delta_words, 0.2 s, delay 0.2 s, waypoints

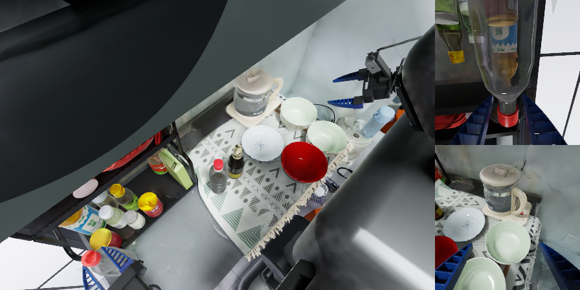R 403 553 541, -76 55 34, 40 -1 91, 102. L -273 555 30, -78 5 62, -62 0 -78, 45. Camera 771, 0 86 51, 100 0 0

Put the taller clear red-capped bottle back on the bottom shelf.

L right 1 tipaway 0 close 32
